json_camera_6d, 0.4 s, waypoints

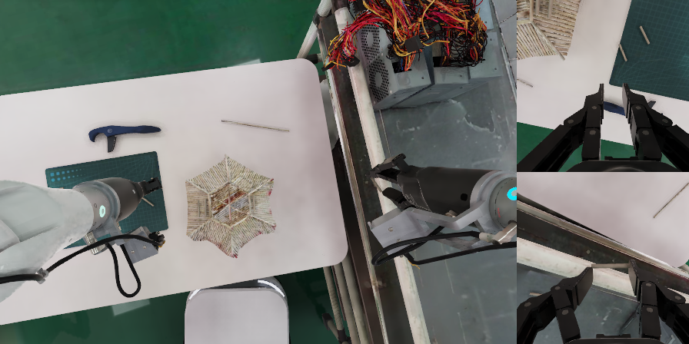R 223 19 568, -18 -5 98, -59 -79 -15, 39. L -236 35 655, -6 -5 100, -93 37 -3, 19. Camera 865, 7 -7 -100
{"right": {"position": [0.223, 0.019, 0.568], "rotation": [-0.784, 0.611, -0.110, -0.595, -0.790, -0.149], "gripper": 0.039}, "left": {"position": [-0.236, 0.035, 0.655], "rotation": [0.369, 0.927, 0.065, -0.928, 0.372, -0.034], "gripper": 0.019}}

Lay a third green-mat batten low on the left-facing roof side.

{"right": {"position": [0.087, 0.054, 0.612], "rotation": [-0.911, 0.311, -0.271, -0.308, -0.950, -0.057], "gripper": 0.037}, "left": {"position": [-0.267, 0.027, 0.738], "rotation": [0.564, 0.821, 0.090, -0.823, 0.567, -0.022], "gripper": 0.020}}
